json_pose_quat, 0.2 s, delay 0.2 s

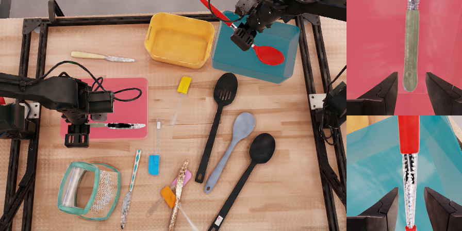R 283 -224 68, 20 27 -94, 79 -61 0, 24. L 12 279 35, 0 10 -99, -100 1 1, 27. Camera -237 16 936, 28 -1 -96, -4 -100 0
{"right": {"position": [0.283, -0.224, 0.068], "rotation": [0.077, -0.885, -0.432, -0.152], "gripper": 0.024}, "left": {"position": [0.012, 0.279, 0.035], "rotation": [0.035, -0.702, 0.711, 0.038], "gripper": 0.027}}

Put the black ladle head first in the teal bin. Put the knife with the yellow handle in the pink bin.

{"right": {"position": [0.193, -0.231, 0.099], "rotation": [0.081, -0.952, -0.275, -0.103]}, "left": {"position": [0.062, 0.278, 0.091], "rotation": [0.028, -0.692, 0.721, 0.033]}}
